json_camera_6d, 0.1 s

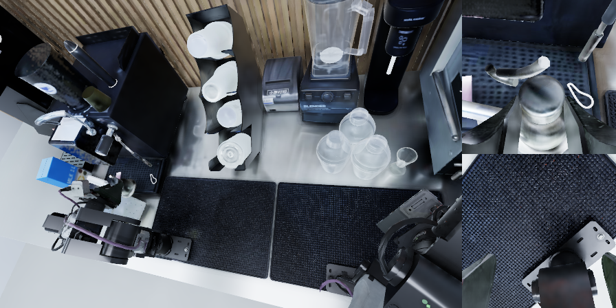R 355 163 462, 65 -5 75, 57 69 -45, 87. L -411 110 876, 15 -82 56, 94 -5 -33, 35. Camera 810, -32 -41 -85
{"right": {"position": [0.355, 0.163, 0.462], "rotation": [0.498, -0.724, -0.478, 0.569, 0.688, -0.450], "gripper": 0.087}, "left": {"position": [-0.411, 0.110, 0.876], "rotation": [-0.296, -0.574, -0.763, 0.943, -0.050, -0.329], "gripper": 0.035}}

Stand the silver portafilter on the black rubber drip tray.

{"right": {"position": [0.355, 0.163, 0.462], "rotation": [0.499, -0.723, -0.478, 0.569, 0.689, -0.449], "gripper": 0.087}, "left": {"position": [-0.403, 0.102, 0.901], "rotation": [-0.291, -0.576, -0.764, 0.928, 0.025, -0.372], "gripper": 0.017}}
